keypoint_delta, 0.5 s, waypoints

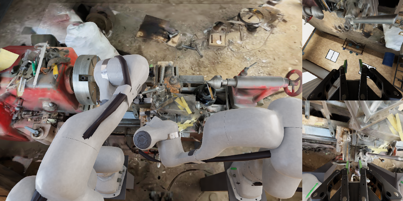R 5 968 302, 14 91 39, 98 -19 10, 34. L -31 688 518, 32 49 81, -91 41 11, 44. Camera 1129, -1 89 45, 100 2 0

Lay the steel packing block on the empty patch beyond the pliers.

R480564512510487528502486521 L500500500504498500496502500
